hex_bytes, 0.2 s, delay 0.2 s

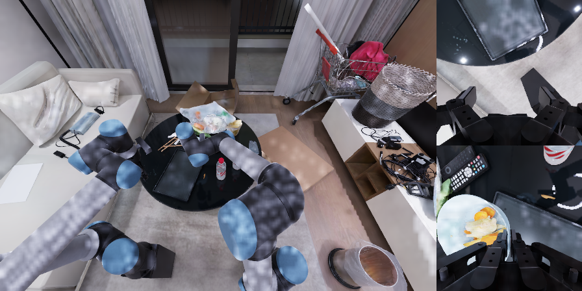R -153 783 576, -1 95 30, 5 30 -95, 4. L -374 691 390, -1 100 -4, 70 -2 -71, 85. Camera 1000, -1 78 62, 100 1 0

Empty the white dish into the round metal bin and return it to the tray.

805804802800800800FEF800800800800800800002
